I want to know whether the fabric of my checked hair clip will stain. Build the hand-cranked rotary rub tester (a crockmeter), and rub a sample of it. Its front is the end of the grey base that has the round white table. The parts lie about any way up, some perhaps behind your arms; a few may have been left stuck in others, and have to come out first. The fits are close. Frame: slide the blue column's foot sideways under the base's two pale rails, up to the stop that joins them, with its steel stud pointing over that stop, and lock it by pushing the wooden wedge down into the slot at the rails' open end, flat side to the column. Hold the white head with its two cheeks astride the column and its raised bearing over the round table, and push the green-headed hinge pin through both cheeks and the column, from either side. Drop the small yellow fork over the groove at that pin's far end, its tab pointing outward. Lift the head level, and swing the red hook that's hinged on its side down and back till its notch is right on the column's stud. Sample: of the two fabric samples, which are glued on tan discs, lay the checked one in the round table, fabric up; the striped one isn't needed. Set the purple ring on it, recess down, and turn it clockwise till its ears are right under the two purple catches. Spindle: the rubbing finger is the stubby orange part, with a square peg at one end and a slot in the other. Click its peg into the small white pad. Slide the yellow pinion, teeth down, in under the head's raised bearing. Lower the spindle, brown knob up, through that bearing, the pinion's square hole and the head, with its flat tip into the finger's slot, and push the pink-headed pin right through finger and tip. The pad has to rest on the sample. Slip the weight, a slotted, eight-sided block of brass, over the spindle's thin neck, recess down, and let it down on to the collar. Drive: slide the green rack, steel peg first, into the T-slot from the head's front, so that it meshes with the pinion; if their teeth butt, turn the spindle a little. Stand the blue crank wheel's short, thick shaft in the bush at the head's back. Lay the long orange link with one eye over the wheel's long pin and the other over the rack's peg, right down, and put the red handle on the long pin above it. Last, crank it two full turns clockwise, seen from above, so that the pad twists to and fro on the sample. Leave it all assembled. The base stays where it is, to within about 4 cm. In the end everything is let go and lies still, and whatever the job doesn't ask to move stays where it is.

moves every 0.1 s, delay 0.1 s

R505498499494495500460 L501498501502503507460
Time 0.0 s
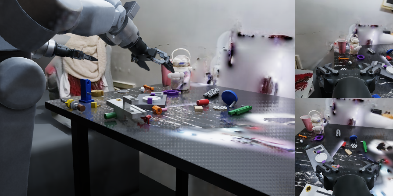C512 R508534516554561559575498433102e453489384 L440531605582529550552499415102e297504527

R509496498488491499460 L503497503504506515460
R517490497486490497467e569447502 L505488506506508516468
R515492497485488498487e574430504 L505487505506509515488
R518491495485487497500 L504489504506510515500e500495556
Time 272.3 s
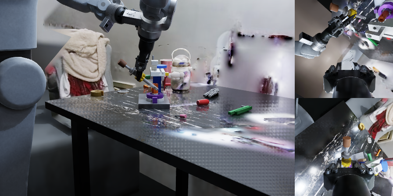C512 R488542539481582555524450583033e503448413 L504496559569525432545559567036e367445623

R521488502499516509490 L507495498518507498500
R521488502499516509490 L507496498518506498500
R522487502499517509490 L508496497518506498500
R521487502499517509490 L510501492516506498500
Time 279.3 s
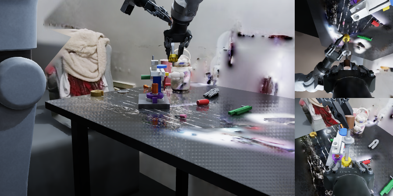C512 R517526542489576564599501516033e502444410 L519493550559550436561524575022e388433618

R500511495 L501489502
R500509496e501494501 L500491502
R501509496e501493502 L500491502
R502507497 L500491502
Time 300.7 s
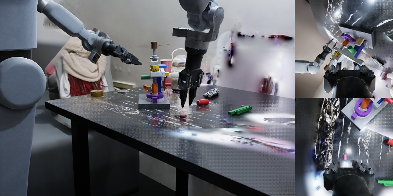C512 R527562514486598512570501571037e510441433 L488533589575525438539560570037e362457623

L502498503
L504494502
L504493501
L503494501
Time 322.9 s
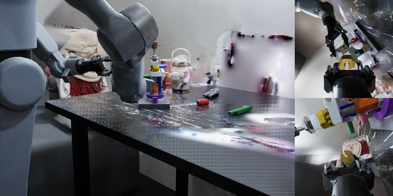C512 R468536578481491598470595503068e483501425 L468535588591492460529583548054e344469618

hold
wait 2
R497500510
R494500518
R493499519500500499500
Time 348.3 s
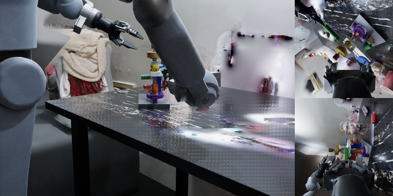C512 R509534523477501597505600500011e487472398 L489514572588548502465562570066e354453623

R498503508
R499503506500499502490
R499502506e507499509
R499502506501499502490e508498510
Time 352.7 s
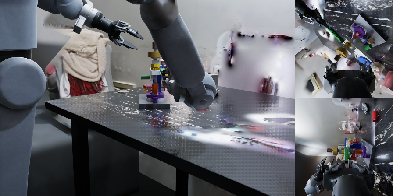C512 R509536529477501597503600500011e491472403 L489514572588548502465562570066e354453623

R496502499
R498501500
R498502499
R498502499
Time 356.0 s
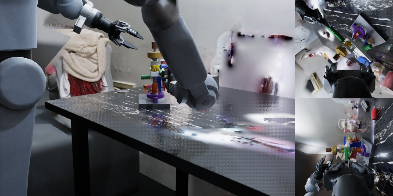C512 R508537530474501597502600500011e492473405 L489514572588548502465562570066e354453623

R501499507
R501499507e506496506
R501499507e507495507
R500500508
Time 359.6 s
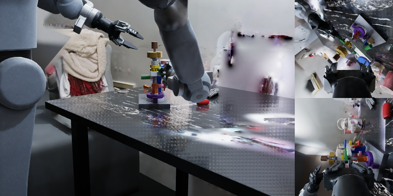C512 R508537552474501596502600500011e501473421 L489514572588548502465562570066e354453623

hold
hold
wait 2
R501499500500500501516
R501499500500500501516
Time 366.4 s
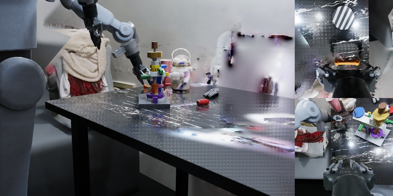C512 R448517565507587549554537425025e510453467 L498571645540589521453500588101e392455615

L500504501500500500460
L500501501500500500460
L500501501501501500460
L499501501501501500460
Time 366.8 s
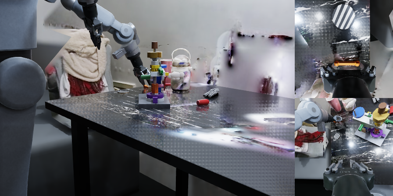C512 R448517565507587549554537425025e510453467 L499572646540589521453500588086e392456615

L499501500500500501460
L499501500500500501460
hold
hold
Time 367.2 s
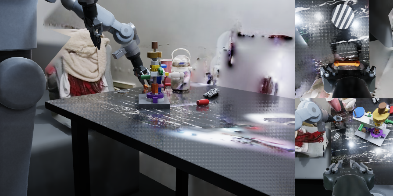C512 R448517565507587549554537425025e510453467 L499572646539589521453499588086e392455615

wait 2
R502502502501493497500 L499486497499502500490
R504503504503486493500 L497471495499503499490
R505502502502491495500 L500475497
R504502501501491495500 L496485484498509497490
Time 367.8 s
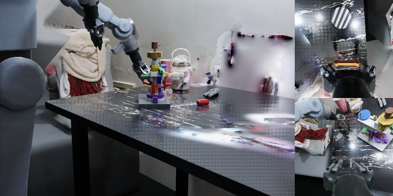C512 R449518566506586551565536433025e510452465 L497566646540589520455500589086e389452617

R504501504503485492500 L489488471496516497490
R506503504503484490500 L484485472497518495490
R506503503503484490500 L487486468497518494490
R505503504503484491500 L485487467496518495490e476483507
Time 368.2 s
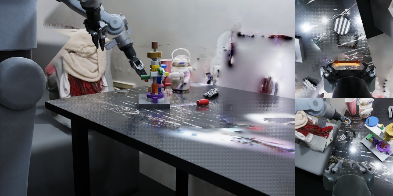C512 R450519567505583556581529449025e511450462 L493560637548587508475505597086e379447621

R507503503503485490500 L486486468497518494490e477484505
R507503503503485490500 L486485471498517493490
R506503503503484490500 L484487469497517493490
R506503503503484490500 L485486469498517492490
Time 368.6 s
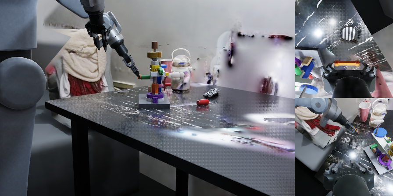C512 R452520569503580561594518472025e512447458 L487555625556582491501510599086e369442623

R507504503503485489500 L485486470498517491490
R508504504503486489500 L485486469498516491490
R506504504503485489500 L485486471499516490490
R507503504503485489500 L485485470499516489490
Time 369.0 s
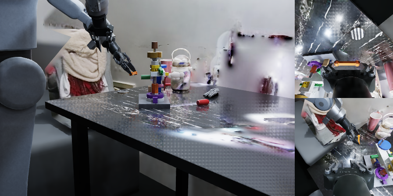C512 R454521571500576565600501499025e512443455 L481548612563573473530510595086e359440624

R507503503503485489500 L484486471499515490490
R508503503503486489500e500478500 L485486471499515489490
R508504503503486489500e499474503 L486485470499515488490e481508499
R508503504503485488500 L484487471499514488490e481509498
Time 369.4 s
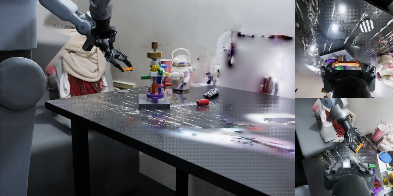C512 R456523572497572569597484521025e512438454 L474543600566562458551503586086e351441624

R507504504503485488500 L485485471499513487490
R507504504504485488500 L486484471499513487490
R507503504504486489500e497479506 L485485471499513487490
R507503504504486489500e497478507 L491491483499507492490
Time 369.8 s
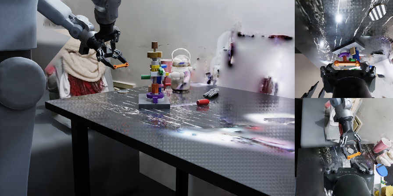C512 R458524573494570571587469538025e512432454 L469538590567550446565494576086e346443624

R507503505504485488500 L498497494
R507504504504486488500 L501498498
R508503504504486488500 L501498499
R507504504504486489500 L501498499
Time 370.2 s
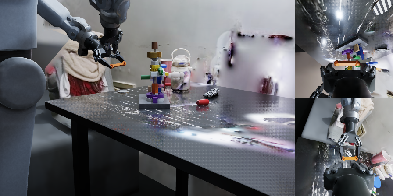C512 R460525575489566574570452553025e511426457 L467537588567547443567492573086e345444623

R507503505505486488500 L501498499
R507504504505486488500 L501498499
R506504504504486489500 L501498499
R508504504505486488500 L501498499e496504499
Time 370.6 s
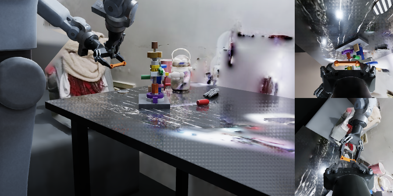C512 R461527576483563576545436563025e510422459 L467537587567547443567492573086e345444623

R508502505506485488500e499498502 Le496505499
R508503504506486489500e500500502
R508504505506487489500
R507505504506487488500
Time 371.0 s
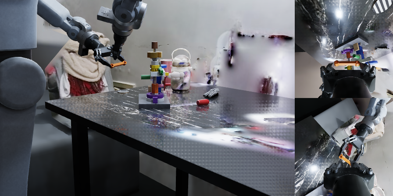C512 R464528578477559577519425563025e509420461 L468536587568547443567492573086e344445623

R507503505506486488500
R507503505507486489500
R508503505507487489500
R508505504507487488500
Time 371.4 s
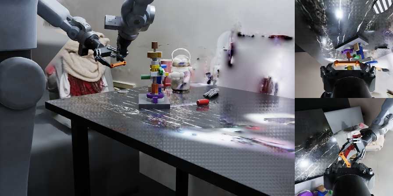C512 R466529579471555578493417556025e509420464 L467536587568547443567492573086e344445623

R507504504508487488500e500505505
R507504504508487489500e501507504
R507504504508488490500
R508505505508488489500
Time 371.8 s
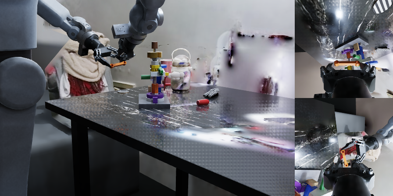C512 R467530581465552578472415544025e509421466 L467536587568547443567492573086e344445623

R507505505509487489500
R505503503505493494500
R504503501
hold
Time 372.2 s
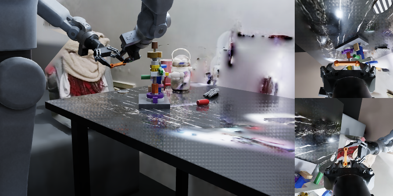C512 R469531582460549578457415531025e509424469 L467536587568547443568492573086e344445623

hold
R496505507501500501500
R492509511502500502500
R492509511502500503500
R495506510
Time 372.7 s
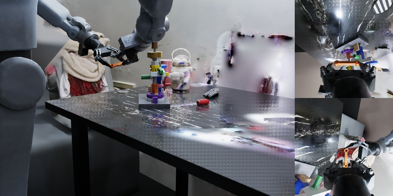C512 R467534585459546579459414529025e509427471 L467536587568547443568492573086e344445623

R497504510
R496503509
R497503507
R498502505
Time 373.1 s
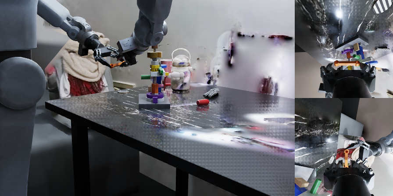C512 R465536587459546579459413529025e508429474 L467536587568547443568492573086e344445623

R499502506
R498502507
R498502507
R499501504500500500474
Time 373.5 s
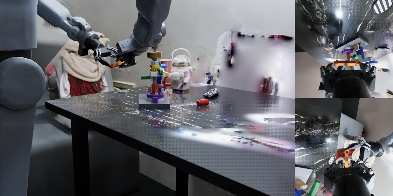C512 R464537590459546579459413529025e508431476 L467536587568547443568492573086e344445623

R500500502500500500474
R500499501500500500484
R501500501500500500490e501503497
R501500501500500500490e501503497
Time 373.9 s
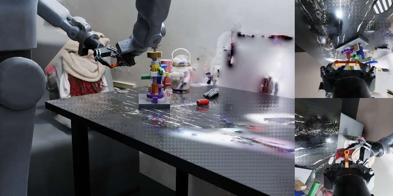C512 R464537590459546579459413529010e508431476 L467536587568547443567492573086e344445623

R501500501500500500490
hold
hold
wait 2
L500500500500500500514
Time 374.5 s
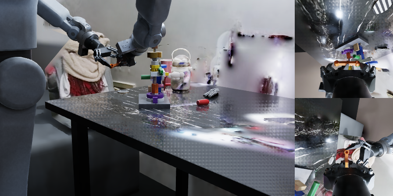C512 R464537590459546579459413529010e508432476 L467536587567547443567492573086e344445623

L500500500500500500513
L500500500500500500511
hold
hold
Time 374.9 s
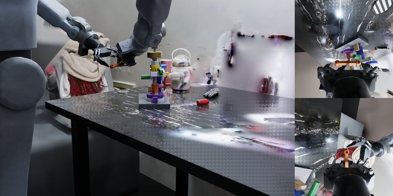C512 R465537590459546579459413529010e508432476 L467536587568547443567492573097e343445623

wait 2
L494496505
L489492509
L489491512
L494495506
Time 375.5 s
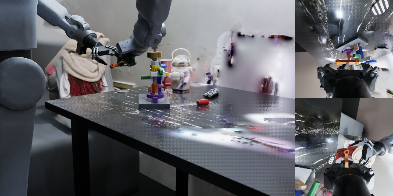C512 R465537590459546579459413529010e508432476 L465534590567547443568492573097e341444623

L495497505
L494497505
L494496506
L495496505
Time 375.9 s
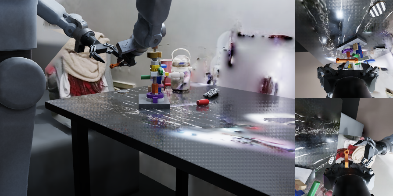C512 R464537590459546579459413529010e508432476 L462532592567547443568492573097e338443622

L495497505
L495497505
L495497505
L497498503
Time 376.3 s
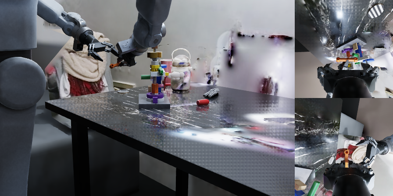C512 R464537590459546579459413529010e508432476 L460531593567547443568492573097e336443622

hold
hold
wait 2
R495487490501494495490 L503487505501498500500
R491475480503488491490 L506473510502496499500
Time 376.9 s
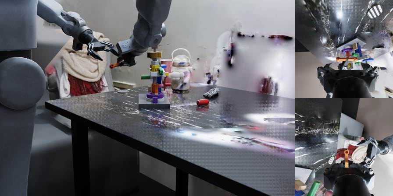C512 R463536588457547577456414527010e508429475 L460530594568548444567492574097e335442621

R495473482503487490490 L516466507503495497500
R499480485501488491490 L523469501503495497500
R500485489501491493490 L520474497502497497500
R502487491501491492490 L520474499502496497500
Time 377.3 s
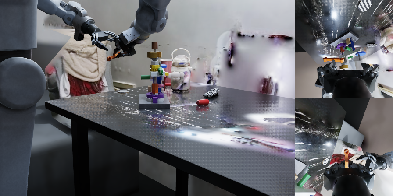C512 R461527583451549572443419517010e507419472 L466519597572548450562487578097e331440621

R502487490501489491490 L522473501503495498500
R504487493501491492490 L521473499502496498500
R506489494500492492490 L521473498502496498500
R507490493499490490490 L522473499502495498500e502501501
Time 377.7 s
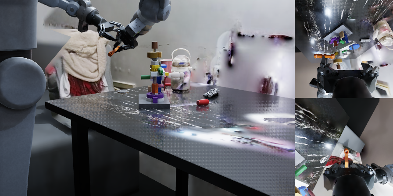C512 R462522579447555564432427506010e504411472 L475508597577548458555483582097e332438621

R508489496500491491490e495487497 L520473498502496497500e502502501
R510490497500492491490e496489497 L520475499502496497500
R512491497499491490490 L522474499502495498500
R511490499499492491490 L521473498502496498500
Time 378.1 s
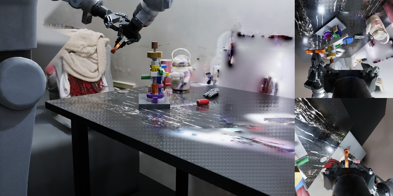C512 R465518576446563556423437497010e502405472 L484498598581547465548478585097e333438621

R514491499499491489490 L510486498
R517493497498489486490 L503496499
R522492501498489485490e492488505
R524493503497489485490e494492505
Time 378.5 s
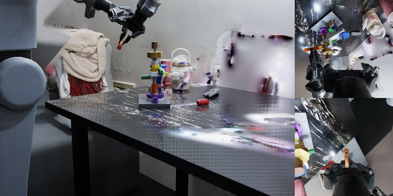C512 R469516575449572547415449487010e498399474 L486494597582546467547477585097e335437621

R527494507497490485490
R528495509497491484490
R531498509497492483490
R533500509496492483490e494499513
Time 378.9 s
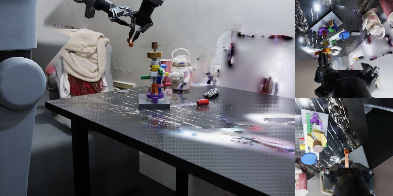C512 R480514577460584537409467476010e494396479 L486494597582546467547477585097e335437621

R535502511496493483490e497505514
R535502516497494484490
R521502510497496490490
R521504510498497492490
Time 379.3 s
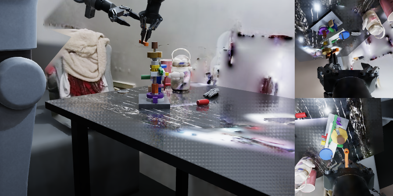C512 R493515581478593528406487468010e491396486 L486494597582546467547477585097e335437621

R527508509497497490490e502512511
R526508510497498490490e503514511
R517504511499499494490
R512507507500499496490
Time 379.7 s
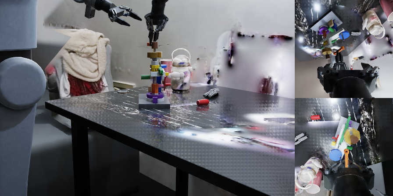C512 R501517584487596524406496465010e491399490 L486494597582546467547477585097e335437621

R509510504499499497490
R507512501
R505509502e507511500
R506508501500500498490e508511497
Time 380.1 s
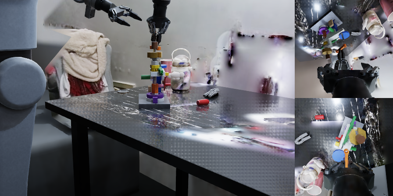C512 R504521585490597523407499464010e491401493 L486494597582546467547477585097e335437621

R505506503
R504506502
R505507501500500498490
R503505501
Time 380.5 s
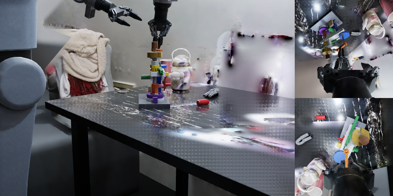C512 R506524586492597523407501464010e492404493 L486494597582546467547477585097e335437621

R501502500
hold
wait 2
R500503499499499502505
R498506498498499503500
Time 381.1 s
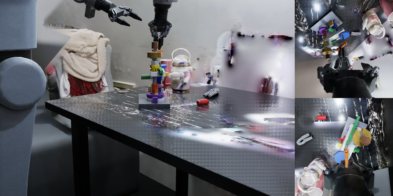C512 R506524586492597523407501463010e492405493 L486494597582546467547477585097e335437621

R500505499
R500504500500500501500
R500504500500499502500e506509497
R500504500e507510497
